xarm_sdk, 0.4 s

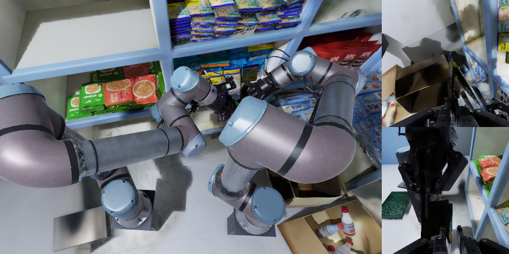R 388 -165 571, -25 73 -64, 96 29 -4, 20. L 341 -142 593, 16 -62 -77, 95 -11 28, 7. Camera -155 -2 1346, 48 3 -87, 5 -100 0
right.set_servo_cartesian([387.9, -165.3, 570.8, -176.7, -50.2, 104.5])
right.set_gripper_position(191)
left.set_servo_cartesian([340.7, -141.6, 592.6, 160.2, 34.8, 71.9])
left.set_gripper_position(67)

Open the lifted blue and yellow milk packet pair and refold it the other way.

right.set_servo_cartesian([399.2, -168.6, 574.7, -176.5, -50.4, 104.4])
right.set_gripper_position(1)
left.set_servo_cartesian([330.1, -138.6, 587.9, 150.9, 27.6, 54.1])
left.set_gripper_position(1)
